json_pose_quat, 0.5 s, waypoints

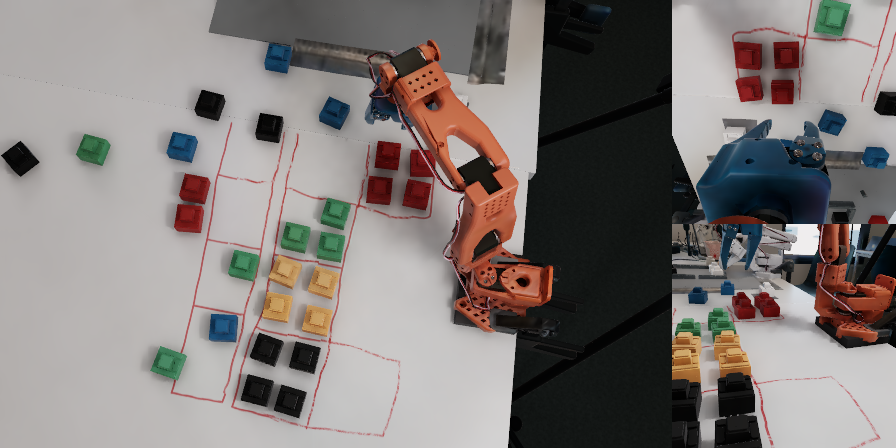R 139 -173 87, -1 -2 -100, 100 1 -1, 34. Camera 150 212 896, 4 -29 -96, -99 -15 0
{"arm": {"position": [0.139, -0.173, 0.087], "rotation": [0.005, 0.702, 0.712, -0.012], "gripper": 0.034}}

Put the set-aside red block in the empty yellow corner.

{"done": true}
